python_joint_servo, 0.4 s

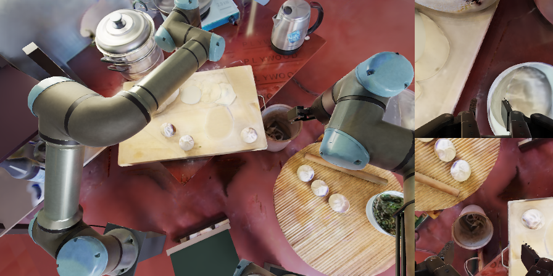R joints 76 -93 111 -117 -81 -24, 518 -250 224, 18 13 -97, -21 97 9, 87. L joints 72 -40 55 -109 -85 33, 829 198 75, 9 7 -99, 76 64 12, 35. Camera 181 -90 852, 34 19 -92, 22 -97 -12
right.servo_j([1.335, -1.622, 1.931, -2.042, -1.408, -0.420])
right.gripper.move(0.087)
left.servo_j([1.255, -0.693, 0.959, -1.904, -1.482, 0.570])
left.gripper.move(0.035)

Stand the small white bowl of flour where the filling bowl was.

left.servo_j([1.258, -0.679, 0.968, -1.926, -1.482, 0.572])
left.gripper.move(0.032)
